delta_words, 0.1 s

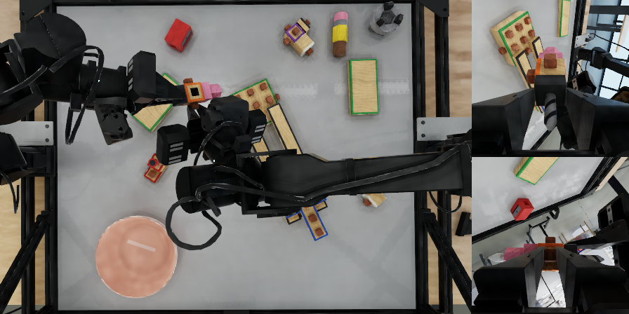R -74 524 85, -52 53 67, -83 -51 -23, 13. L -106 506 107, 84 54 -2, 54 -84 5, 30. Camera 716, -1 100 1, 100 1 0

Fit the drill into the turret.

R left 2 up 3 near 1 ccw 1 tipleft 1 close 13 L right 2 down 4 away 2 tipaway 1 ccw 2 tipright 1 close 30
